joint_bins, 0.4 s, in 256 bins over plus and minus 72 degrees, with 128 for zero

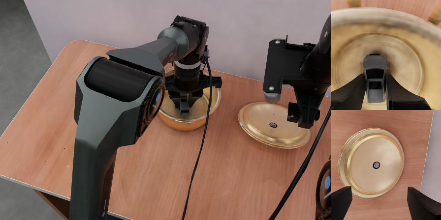R joints 2 105 -88 2 66 -91, 404 -129 144, 20 1 -98, 98 7 20, 74. L joints -10 123 -90 0 64 -31, 413 106 23, -3 1 -100, 39 -92 -2, 28. Camera -27 10 658, 53 17 -83, 31 -95 0

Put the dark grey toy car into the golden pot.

128 127 129 128 127 128 124 128 128 129 128 127 128 122
